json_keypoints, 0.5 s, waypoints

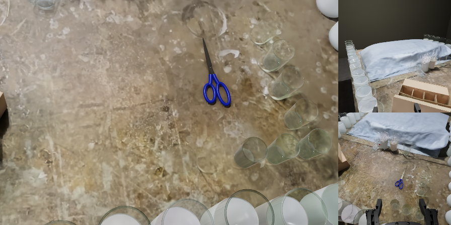R 255 -432 426, 75 31 -58, 37 -93 -2, 70. L 361 426 300, 89 -39 -26, -39 -92 2, 70. Camera 142 2 864, 33 -25 -91, -17 -96 21
{"right": {"points": [164.1, -469.2, 495.6, 237.8, -390.0, 426.8, 271.3, -473.9, 425.4]}, "left": {"points": [255.0, 471.8, 331.0, 343.4, 384.0, 300.9, 379.0, 467.0, 298.9]}}

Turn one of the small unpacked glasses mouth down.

{"right": {"points": [188.6, -477.9, 445.2, 273.2, -401.9, 388.3, 303.2, -480.6, 390.0]}, "left": {"points": [278.3, 409.4, 338.4, 350.5, 309.8, 302.3, 399.3, 385.8, 303.0]}}
